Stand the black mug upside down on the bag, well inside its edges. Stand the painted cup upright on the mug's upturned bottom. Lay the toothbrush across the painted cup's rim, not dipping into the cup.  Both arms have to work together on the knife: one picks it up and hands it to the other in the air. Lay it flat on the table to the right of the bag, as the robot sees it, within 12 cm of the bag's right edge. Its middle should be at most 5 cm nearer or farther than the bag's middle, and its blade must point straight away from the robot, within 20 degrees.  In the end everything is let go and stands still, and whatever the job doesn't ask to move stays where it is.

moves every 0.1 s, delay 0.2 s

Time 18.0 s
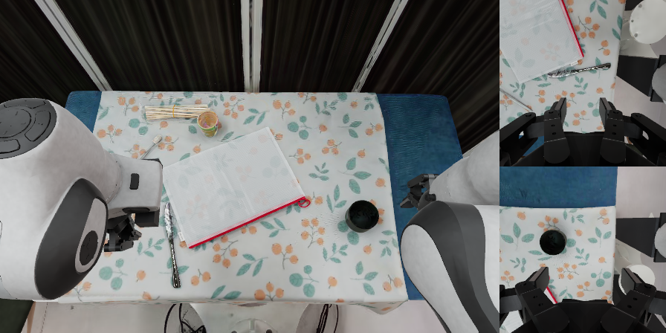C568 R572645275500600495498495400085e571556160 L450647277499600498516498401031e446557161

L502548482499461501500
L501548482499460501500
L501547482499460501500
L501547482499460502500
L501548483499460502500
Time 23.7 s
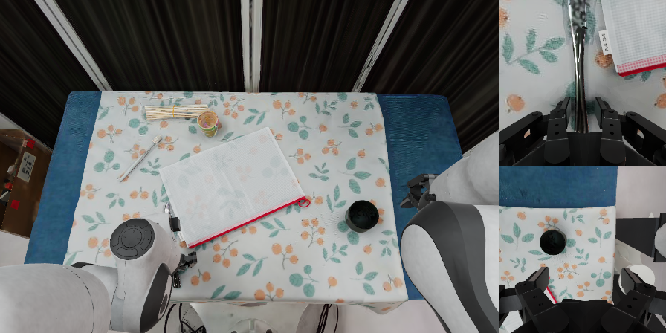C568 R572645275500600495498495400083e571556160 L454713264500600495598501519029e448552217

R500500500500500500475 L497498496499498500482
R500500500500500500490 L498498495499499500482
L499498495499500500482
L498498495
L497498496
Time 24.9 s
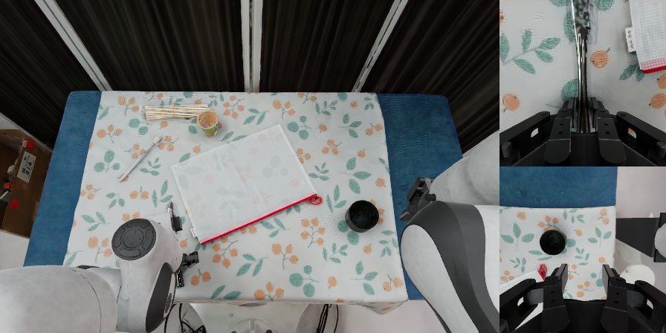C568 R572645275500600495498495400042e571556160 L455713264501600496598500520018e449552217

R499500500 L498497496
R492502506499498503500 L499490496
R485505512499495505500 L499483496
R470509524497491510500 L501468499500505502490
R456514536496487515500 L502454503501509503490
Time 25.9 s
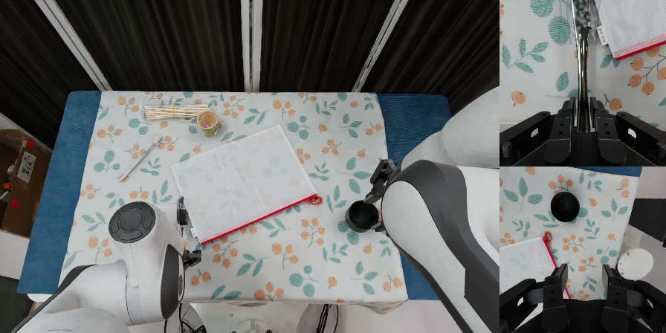C568 R552649289479597489521494402042e573551182 L462696268501600493600499495018e459550195

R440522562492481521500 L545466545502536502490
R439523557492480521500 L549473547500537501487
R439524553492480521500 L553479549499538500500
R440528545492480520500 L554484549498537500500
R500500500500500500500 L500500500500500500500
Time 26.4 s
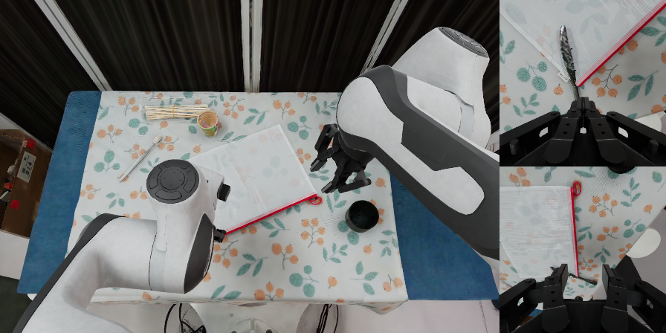C568 R532655306461589477543495410042e570550208 L476682283496600498589502455002e460550190

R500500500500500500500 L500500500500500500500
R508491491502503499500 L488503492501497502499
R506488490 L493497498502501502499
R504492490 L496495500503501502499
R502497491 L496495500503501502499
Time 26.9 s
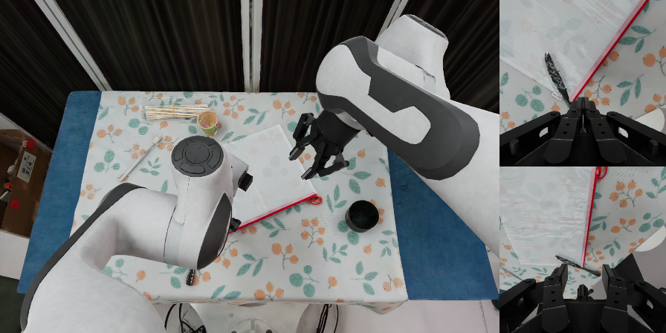C568 R528657311457586473547496412042e566553220 L481682286498600496585500447002e459550196

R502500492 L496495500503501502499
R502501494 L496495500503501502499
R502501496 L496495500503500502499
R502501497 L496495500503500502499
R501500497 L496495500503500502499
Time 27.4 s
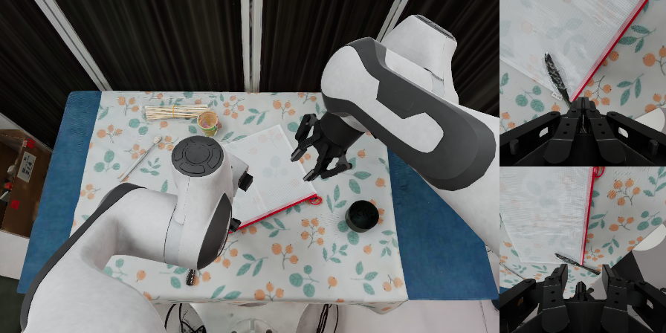C568 R528657310457586473547496412042e567552218 L481682286498600496585500447002e459550196

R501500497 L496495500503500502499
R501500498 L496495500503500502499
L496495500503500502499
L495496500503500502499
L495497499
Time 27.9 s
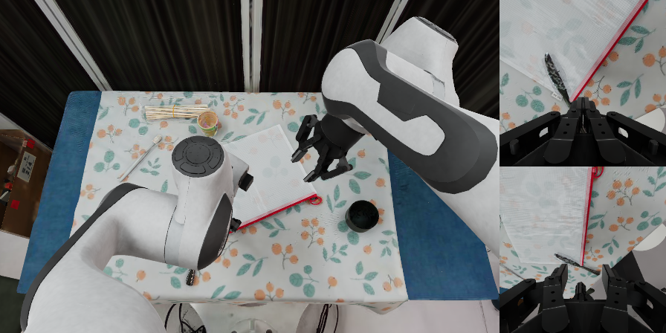C568 R528657309457586474547496412042e567552217 L481681287498600497584500447002e459550196

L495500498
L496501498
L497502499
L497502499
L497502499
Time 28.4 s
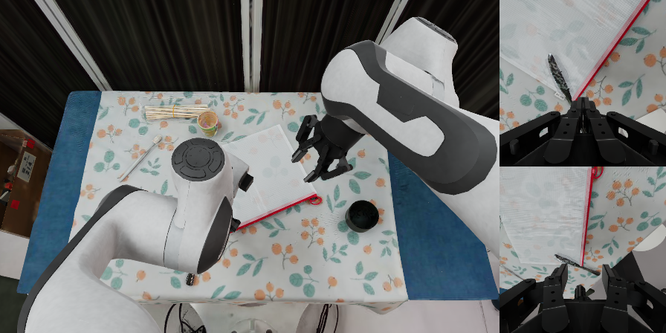C568 R528657309458587474547496412042e567552217 L481680287497600499584502446002e459550193

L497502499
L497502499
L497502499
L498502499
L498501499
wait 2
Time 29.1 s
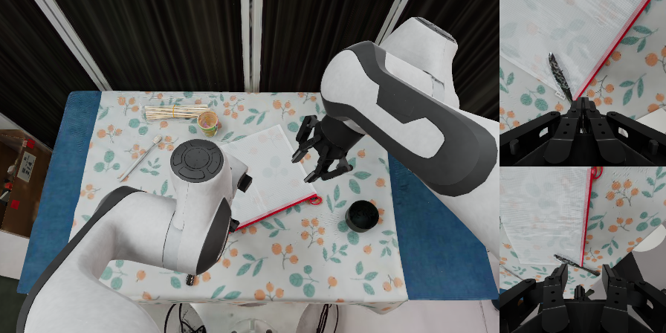C568 R528657309458587474547496412042e567552217 L480681286496600499584502446002e459550193

hold
L500502505500500501540
L500504510500500500540
L501510524500499500540
L502515537500499499540
L503523553499499497532
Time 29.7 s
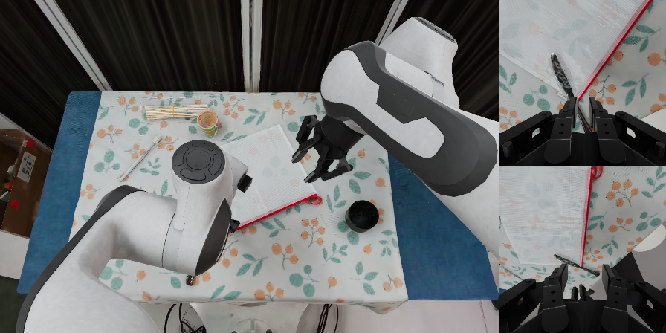C568 R528657309458587474547496412042e567552217 L479680288494600501584505446029e459550196

L508529566497499495519
L511535574496498493506
L514539577496498492500
L513544573496498491500
L511547567496498492500
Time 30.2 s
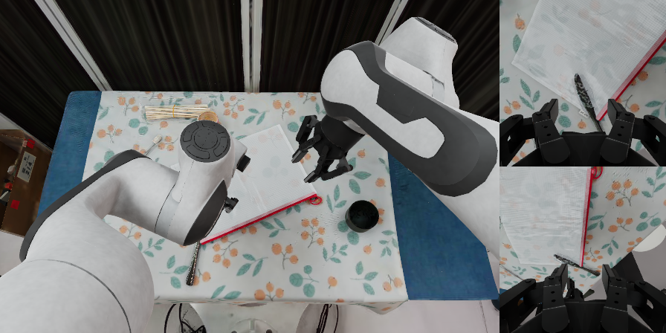C568 R528657309458587474547496412042e567552217 L477684306490599506583511445060e453552213

L509550554496498493500
L509551543496498494500
L509549530497498495500
L508546522498498496500
L507537516498498497500
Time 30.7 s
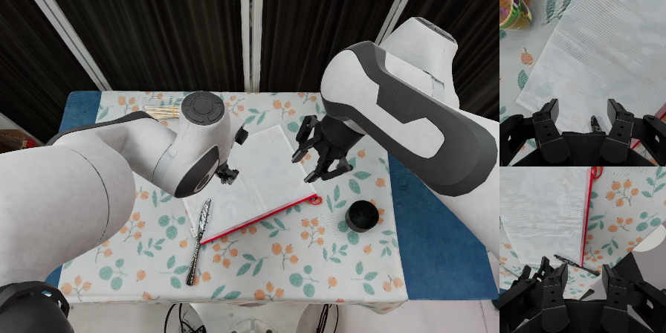C568 R528657309458587474547496412042e567552217 L478699322496600504584506445060e444560237

L505530512498498498500
L504522511498498498500
L503517511498498498500
L502514511499498498500
L502514511
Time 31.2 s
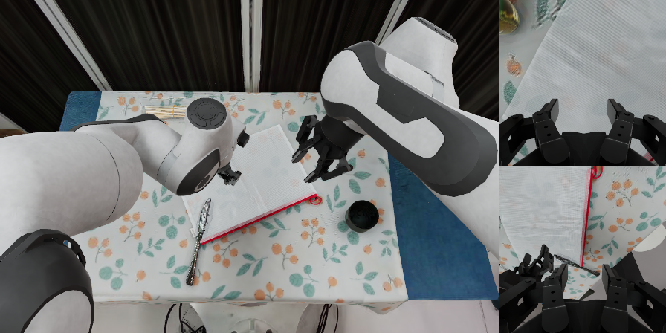C568 R528657309458587474547496412042e567552217 L479705323496600504584505446060e443564244

L502514510
L503514509498498498500
L503514509498498498500
L503514509498498498500
L502514509498498498500
L502514509498498498500
L502514509498498498500
L502514509498498498500
L502514509498498498500
L502514508498499498500
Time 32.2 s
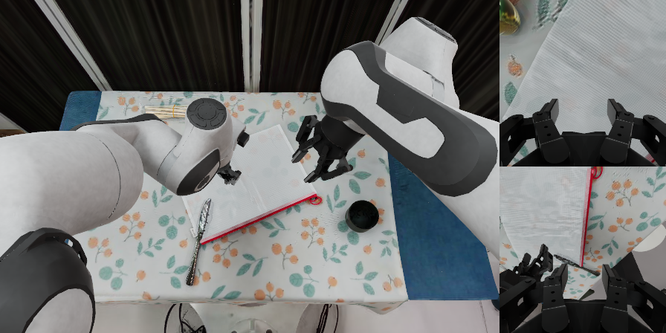C568 R528657309458587474547496412042e567552217 L478705324496600504584505446060e443565245

L502512505
L502509502
L501505500
L500502499
L500501498
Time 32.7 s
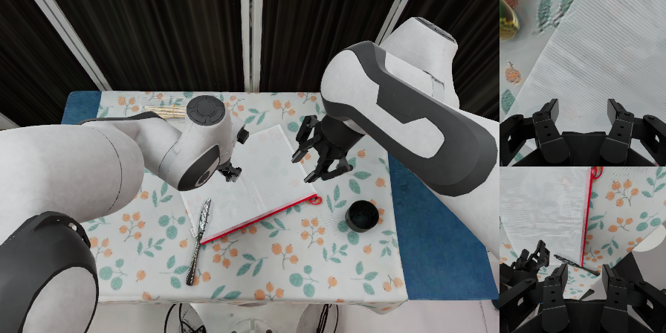C568 R528657309458587474547496412042e567552217 L479708326498600503585503447060e442567248

L499501498
L499501498
L499501498
L499501498
L499501498
L499501498
L499501498
L499501498
L499501498
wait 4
L501501499
L501503499
L502506499
L503507499
L503508499
L503508500
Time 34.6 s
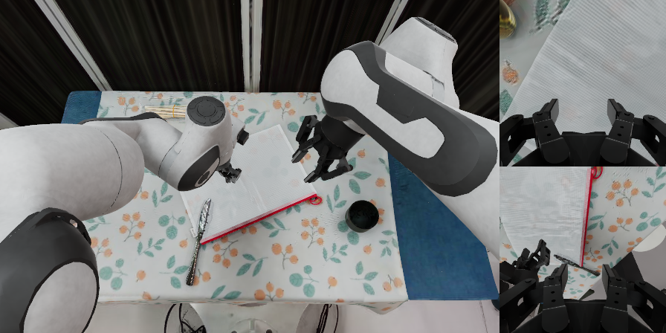C568 R528657309458587474547496412042e567552217 L479710325498600502584503446060e442568249

L504508501
L504508502
L504508503
L504509504
L505509504
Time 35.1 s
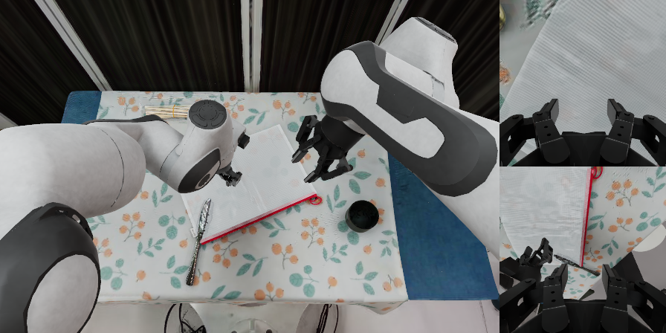C568 R528657309458587474547496412042e567552217 L479712324498600501584503446060e442569250

L505509504
L500500500500500500500
hold
L500499500
L500498499
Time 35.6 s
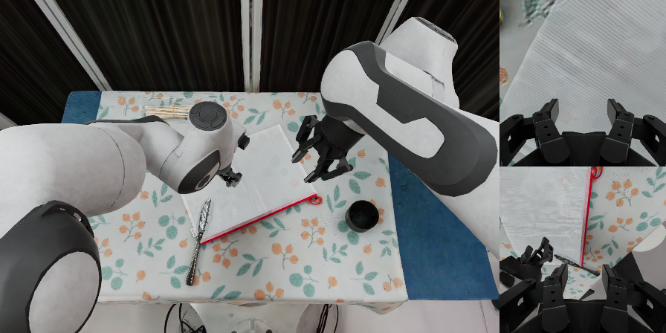C568 R528657309458587474547496412042e567552217 L479713324498600501584503446060e441569250

L500497499
L500496499
L500495499
L500494498
L500493498
L500492498
L499492497
L499492497
L499492497
L499492497
L498493497
L496494496
L491496495
L487497494
L483498493
L482500491
L486500492
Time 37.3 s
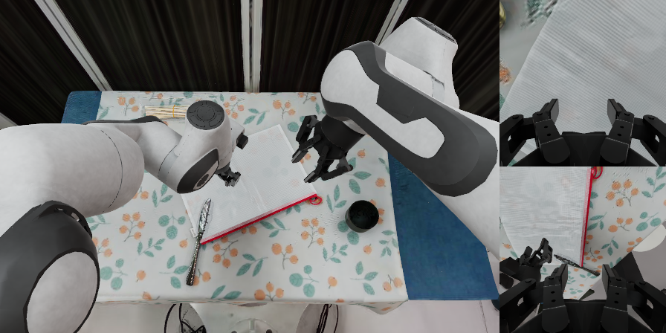C568 R528657309458587474547496412042e567552217 L477713324498600501584502445060e441569250

L486501491
L486501490
L485501490
L484501489
L484501489
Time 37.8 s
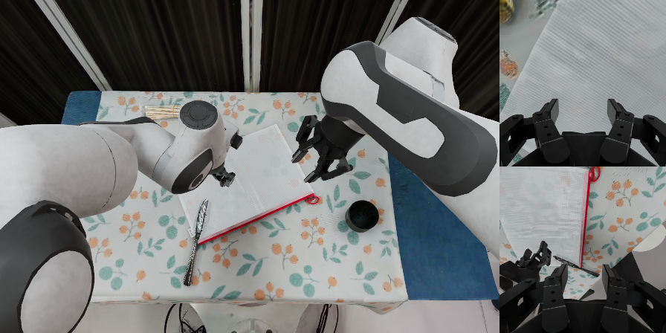C568 R528657309458587474547496412042e567552217 L474713324498600501584502446060e440569249

L487501489
L490501490
L492502490
L493503491
L500500500
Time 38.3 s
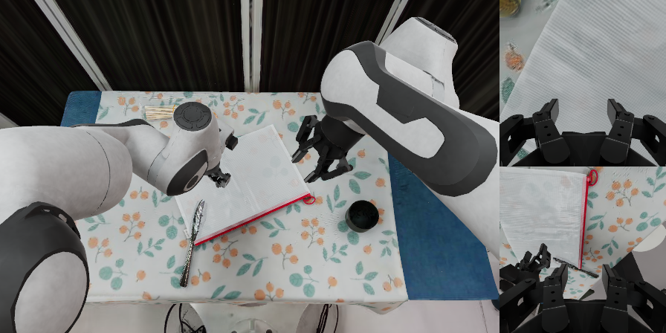C568 R528657309458587474547496412042e567552217 L472713324498600501584503446060e439569249

hold
hold
hold
hold
hold
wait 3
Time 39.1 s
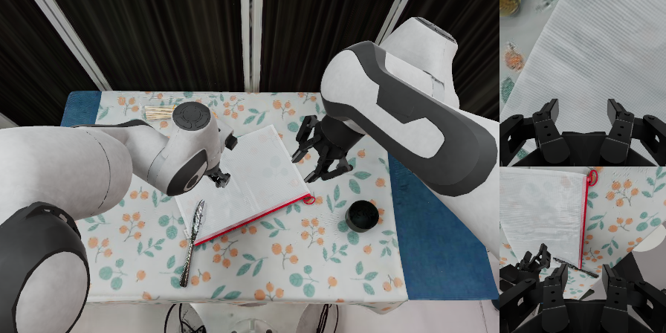C568 R528657309458587474547496412042e567552217 L472713324498600501584502446060e440568249

hold
hold
hold
hold
hold
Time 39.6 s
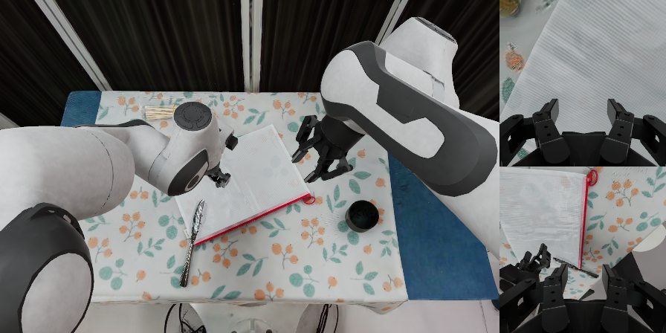C568 R528657309458587474547496412042e567552217 L472713324497600501584503446060e440568249

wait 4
L500502499
L499503498
L497505497
L494506495
L492506494
L492506494
L489506492
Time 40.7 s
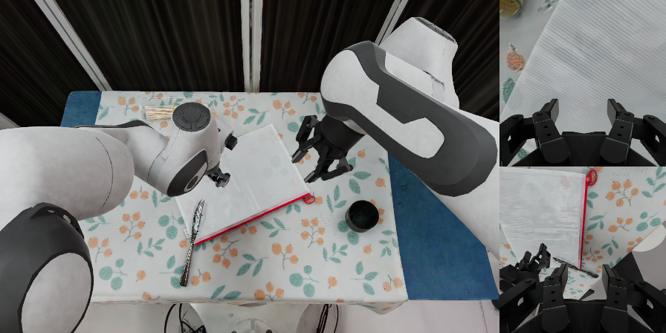C568 R528657309458587474547496412042e567552217 L472713324498600502584503446060e440568249

L486506491
L486506491
L485506490
L485505489
L486505489
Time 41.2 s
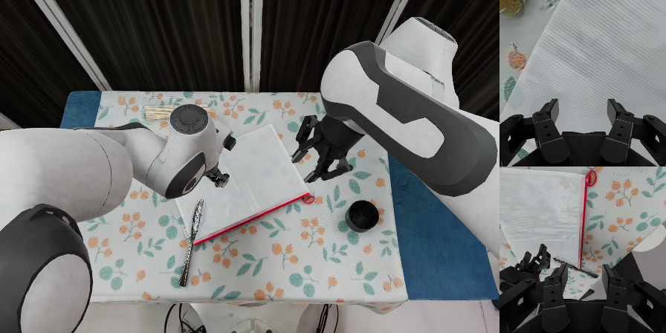C568 R528657309458587474547496412042e567552217 L471713324498600503584503446060e440568248

L487505490
L489506490
L490506491
L500500500500500500500
hold
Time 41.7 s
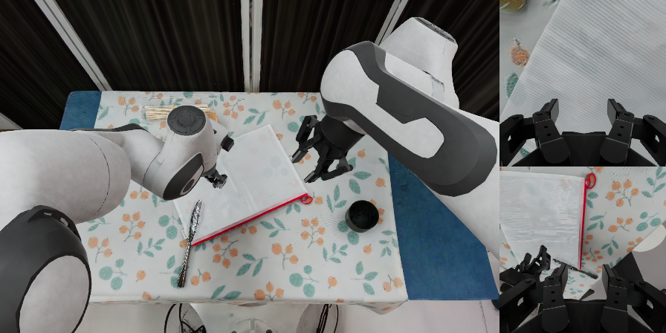C568 R528657309458587474547496412042e567552217 L470713324498600503584503446060e440567248

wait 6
R500500500500500500489 L500497500500500500482
R500500500500500500489 L500493500500500500482
R499500499500499500490 L499484500499497500484
R498501498 L496477498496493500500
R490505493501496499500 L494465499493485499500
R482509487503493498500 L492454501490479499500
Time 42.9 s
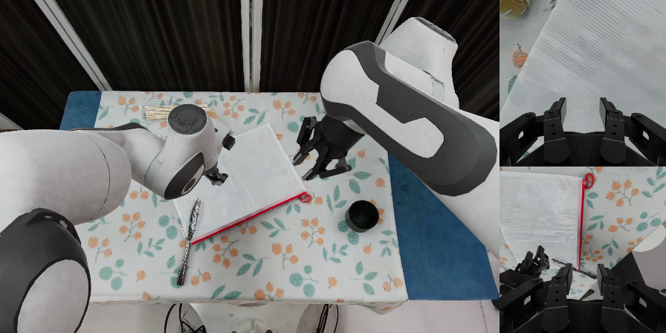C568 R528657309458587474547496412030e567552217 L471711324499600503585502448042e440566246

R468516477506488496500 L489448507488473499500
R458522467508484494500 L488447511487468499500
R449525458509481493500 L487451515486465499500
R445524452510479493500 L487455518485463498500
R446521450511479493500 L485460521484463497500
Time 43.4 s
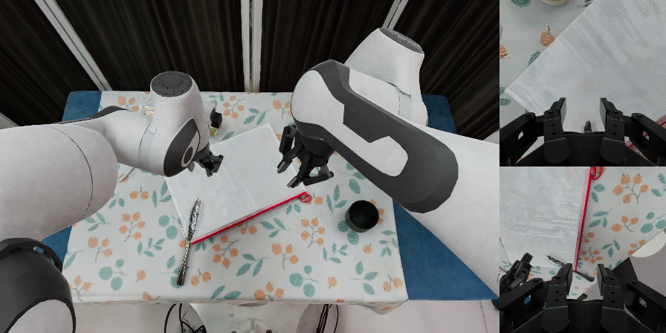C568 R513664302466590474560499420030e564552216 L467693325503599487598495483042e440562240

R448518450512479493500 L483463523484462497500
R450516450513479493500 L482465526484462497500
R451515450513479493500 L483468528484462496500
R451516450513480493500 L484471530483462495500
R451517451512480493500 L485474531483463495500
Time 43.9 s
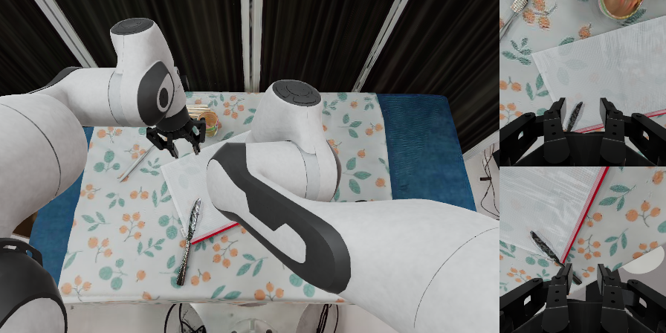C568 R492672288479595478579503439030e558552214 L460678330513596476596493526042e438562240

R451522454512480492500 L487478529484467495500
R450528456512480492500 L490481527486471496500
R452537461512480493500 L495487521489479497500
R453546465511480493500 L498491516492485497500
R463552473509482494500 L502496512494491498500
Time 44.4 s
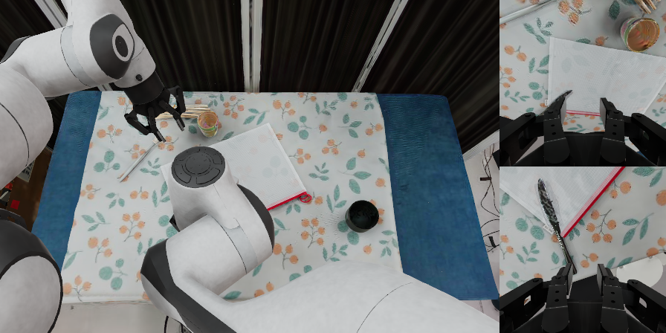C568 R470681269493599491594503466030e550554214 L454668337529591469577497563042e435566245

R470555480508485494500 L503498508495494498500
R480550490506489496500 L503500507496496498500
R487544496504493497500 L503500506497497498500
R494532501503497498500 L502501506497497498500
R498521505502499498500 L502501506497498498500
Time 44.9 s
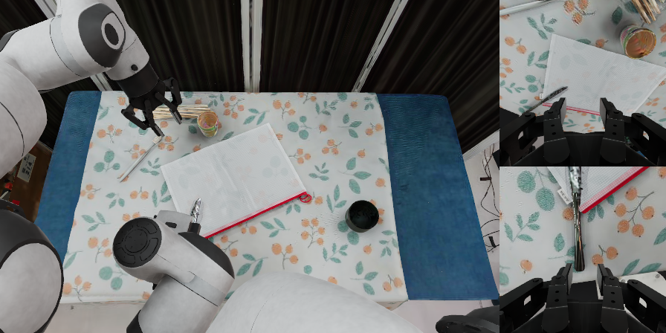C568 R461698261499600498599501484030e541559220 L454667339531590469574498567042e434567246

R500511505 L502501506497498498500
R500504504 L502501506497498498500
R500501503 L502500506497498498500
L502500506497498498500
L501501506498498499500
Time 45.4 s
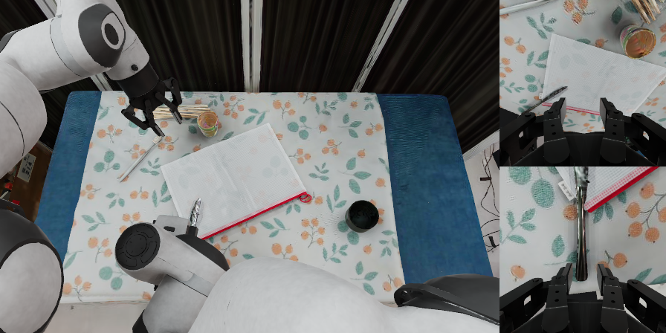C568 R460703262500600497599500485030e537562224 L454667338531590468574498567042e434567246

L501501505
L501500504
L501500504
L501500504
L501500504
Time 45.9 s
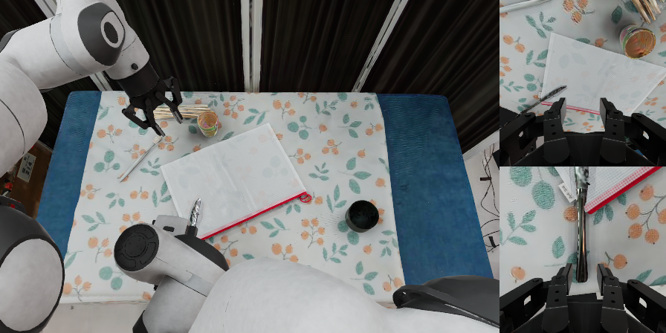C568 R460704262501600499599499485030e536563224 L454667339532589468573498568042e433568247

L501500503
L501501502
hold
hold
hold
